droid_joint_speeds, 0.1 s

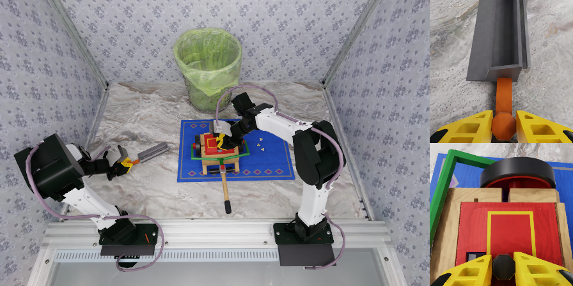R joints 28 112 79 -38 -36 -61, 330 -18 95, -4 65 -76, 100 9 2, 17. L joints 38 106 48 -41 51 102, 273 359 25, 40 -66 -63, -86 -51 -1, 17. Camera -112 -2 853, 50 0 -87, 0 -100 -1

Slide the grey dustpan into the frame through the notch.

[0.00, 0.00, 0.00, 0.00, 0.00, 0.00, 1.00, -0.15, -0.20, -0.01, -0.20, 0.05, 0.09, 1.00]
